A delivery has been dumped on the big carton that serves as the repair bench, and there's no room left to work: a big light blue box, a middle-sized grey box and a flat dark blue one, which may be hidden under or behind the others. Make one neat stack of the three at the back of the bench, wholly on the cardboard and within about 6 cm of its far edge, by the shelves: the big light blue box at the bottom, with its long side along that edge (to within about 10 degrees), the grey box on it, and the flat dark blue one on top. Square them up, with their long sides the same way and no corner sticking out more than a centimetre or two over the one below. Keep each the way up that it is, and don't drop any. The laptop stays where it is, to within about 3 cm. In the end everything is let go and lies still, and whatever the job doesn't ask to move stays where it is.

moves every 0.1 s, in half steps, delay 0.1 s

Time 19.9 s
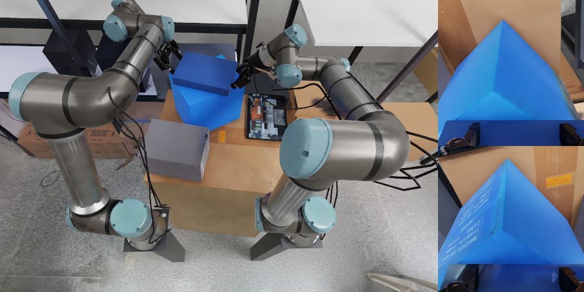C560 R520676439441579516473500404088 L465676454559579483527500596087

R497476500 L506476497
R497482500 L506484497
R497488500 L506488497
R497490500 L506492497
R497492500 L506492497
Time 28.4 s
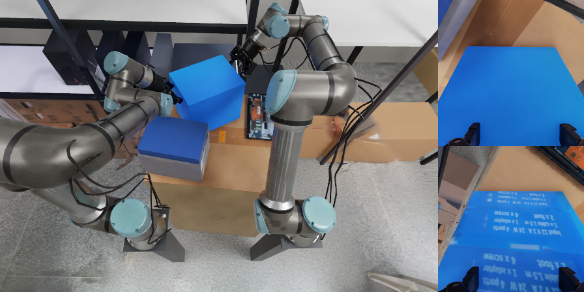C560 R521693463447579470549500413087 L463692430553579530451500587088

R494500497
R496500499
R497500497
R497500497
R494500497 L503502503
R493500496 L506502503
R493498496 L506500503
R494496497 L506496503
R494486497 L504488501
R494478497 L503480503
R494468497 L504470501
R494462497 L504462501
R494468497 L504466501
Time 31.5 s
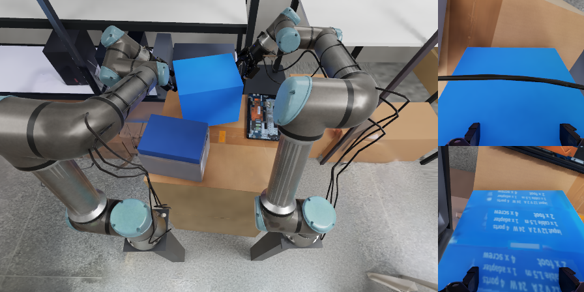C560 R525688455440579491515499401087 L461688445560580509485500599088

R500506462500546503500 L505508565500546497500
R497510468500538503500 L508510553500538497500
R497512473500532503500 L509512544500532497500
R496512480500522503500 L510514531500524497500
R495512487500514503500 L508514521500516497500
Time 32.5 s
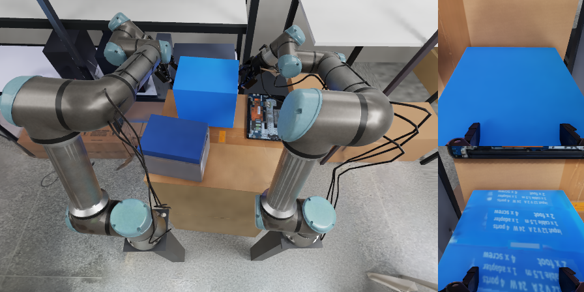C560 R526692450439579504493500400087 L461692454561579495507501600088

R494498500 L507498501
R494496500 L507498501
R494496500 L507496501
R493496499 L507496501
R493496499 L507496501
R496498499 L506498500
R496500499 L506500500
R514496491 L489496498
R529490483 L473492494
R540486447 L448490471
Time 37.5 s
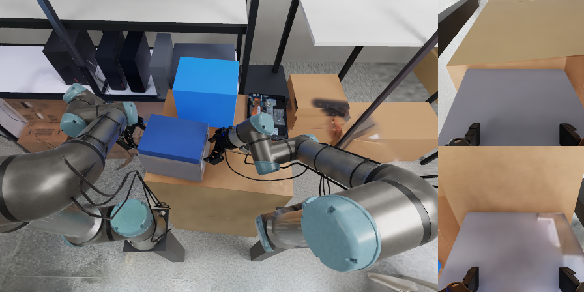C560 R493713372440579510484500401087 L432713382560579490517500599087

R493500505 L508500500
R496500502 L506500500
L506500500
L504500498
L504500498
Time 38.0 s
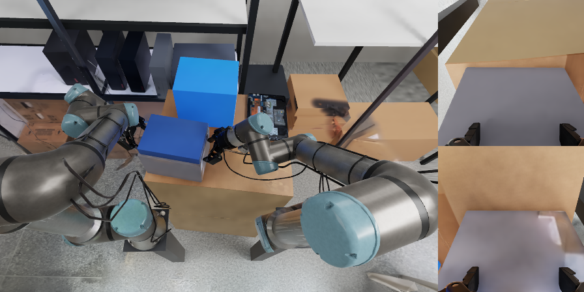C560 R492713372440579510484500401087 L433713382560579490517500599087

hold
R496498502 L506500500
R494498503 L508500500
R494496503 L507498498
R494494503 L507496498
R496486502 L507486498
R496476502 L506478500
R496468502 L506470500
R496460502 L504464501
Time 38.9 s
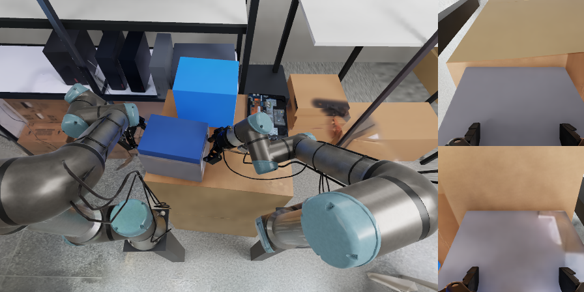C560 R492712372440579510484500401088 L433711381560579490517500599087

R496468502 L504470501
R496474502 L504478501
R496482502 L504486501
R496488502 L504492501
R494490503 L504494501
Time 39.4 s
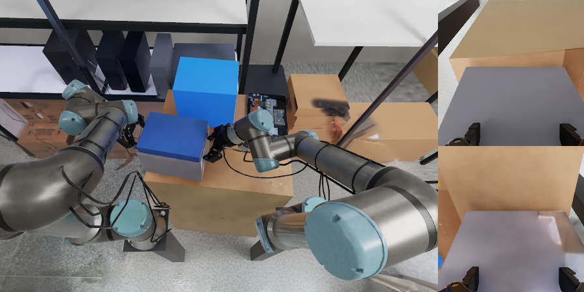C560 R492709372440579510484499401088 L433708381560579490517500599087

R494492503 L504496501
R494492503 L504496501
R496494502 L504496501
R496474502 L504478501
R496456502 L504458501
R496420504 L506422503
R499390507 L507392504
R500362511 L510364507500498497500
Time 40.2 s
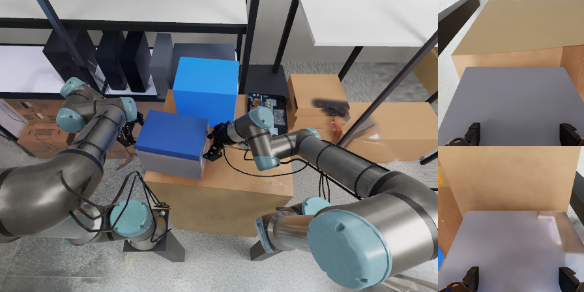C560 R492701372440579510484499401088 L433701382560579490517500599087

R503342514 L512344508
R508330521501496501500 L515334514500496497500
R510322525 L519328518
R514322535 L524326527500496500500
R519322542500496503500 L528326534
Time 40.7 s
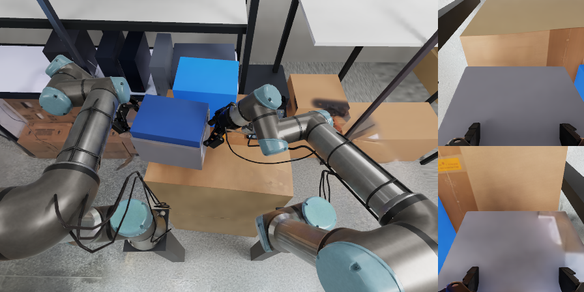C560 R494677375440580509485500401088 L434677384560579491515500599087

R526328554500494503500 L534332545500496500500
R532332565500494503500 L541336556
R540344583501494501500 L550348573500496497500
R546356597 L556358587500494497500
R553374614501494501500 L561378605
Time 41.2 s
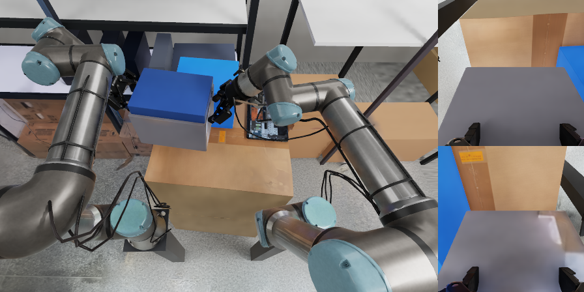C560 R499654386440579507487500401088 L440653394560579492513500599087

R556390628 L566392618
R560414642 L569416632499496499500
R560434653500494503500 L571436641
R559456660 L571458650499496499500
R559472666 L571476656
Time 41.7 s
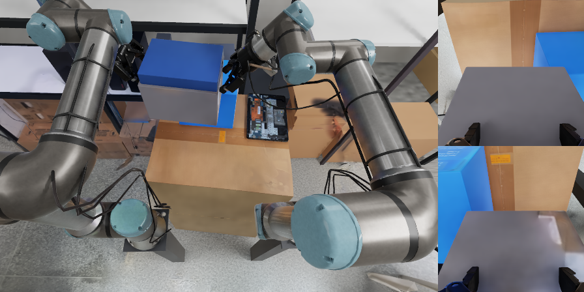C560 R508642405440579506489499401088 L448642411561579493511500599087

R558488667 L570490660500496497500
R556500669501496501500 L569502661
R553510663 L567512657500496497500
R550518658 L564520652
R544526638 L556526634
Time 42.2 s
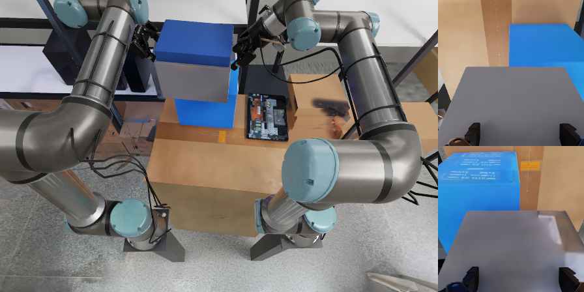C560 R517642430439579505491500400088 L457642435561579495509500600087

R538530622501496501500 L550530617
R527532595 L542532590
R520532573 L535532571
R512530552 L528530550
R507526537 L523528534
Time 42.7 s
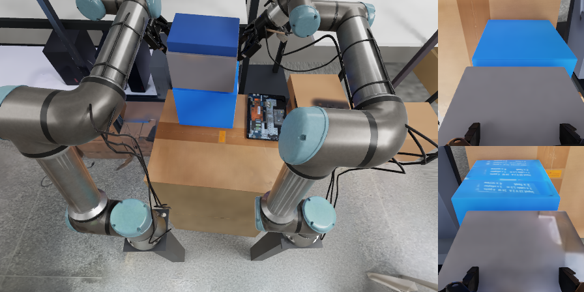C560 R522647445439579504492500400088 L462647450561579495508500600087

R502520524 L518522522
R498516514 L513518512
R498510509 L512512508
R496506504 L510508504
R496502502 L510504501
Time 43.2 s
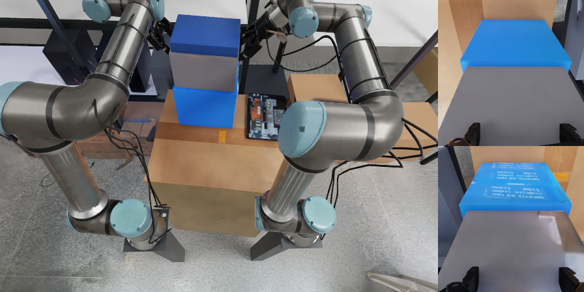C560 R523650448439579505492500400088 L463650452561579495508500600087

R496500502 L510502501
R494500500 L510500501
R494498500 L510500501
R494498500 L508500500
R494498500 L508500500
R496498502 L508500500
R497500500 L507500498
R518494498 L486496501
R541490497 L465490503
R571464494 L432464506
R599438493 L403438508
R602416493 L398420510
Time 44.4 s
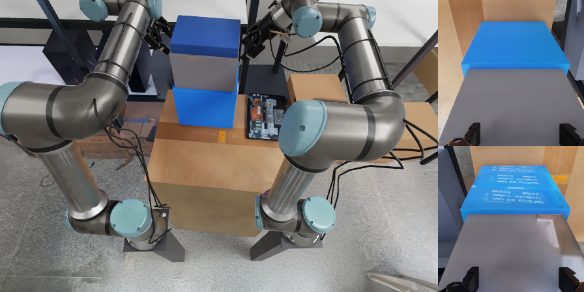C560 R528649447439579504493500400087 L458648453562579495508500600087

R599402493 L403406508
R579408494 L421414506
R562418495 L439424504
R541442497 L460448502
R525464499 L476468502
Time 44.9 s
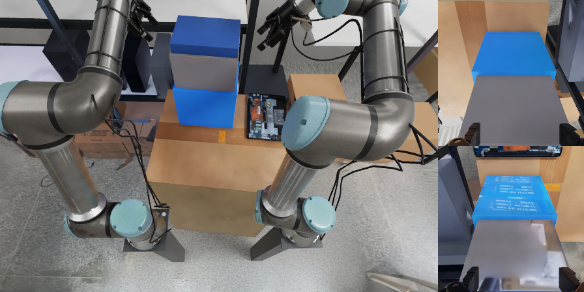C560 R541635446439579505493500400087 L445635454562579495508500600087

R514482499 L487482502
R507492501 L493492502
R503496500 L499498501
L499500501
hold
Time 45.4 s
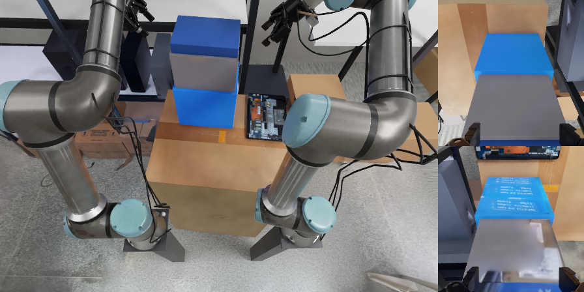C560 R543633446439579505493500400087 L444633454562579495508500600087

R497504500
R497504500
R497504500
R497504500
hold
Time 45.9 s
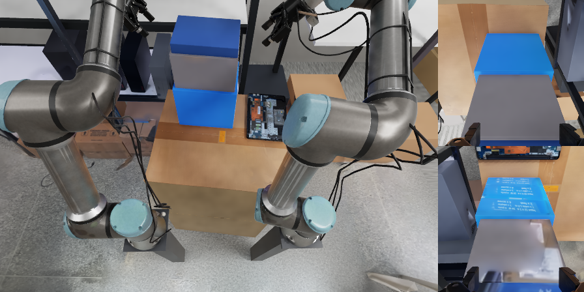C560 R543633446439579505493500400087 L444633454562579495508500600087

hold
hold
hold
hold
hold
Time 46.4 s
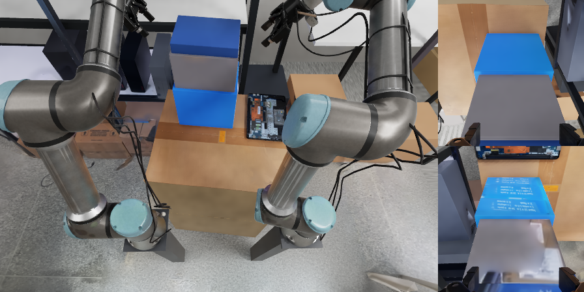C560 R542633446439579505493500400087 L444633454562579495508500600087

hold
hold
hold
hold
hold
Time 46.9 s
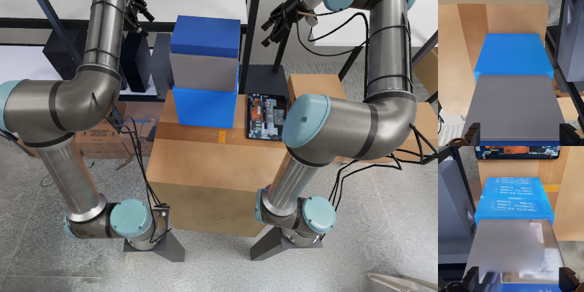C560 R542633446439579504493500400087 L444633454562579495508500600087

hold
hold
hold
hold
hold
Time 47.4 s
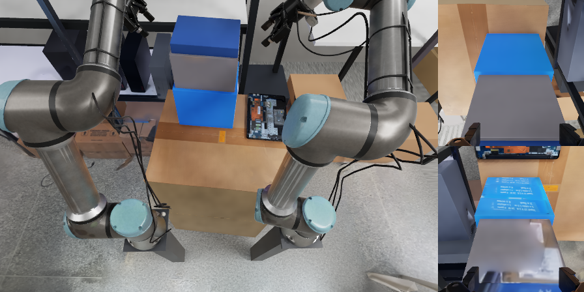C560 R542633446439579505493500400087 L444633454562579495508500600087

done
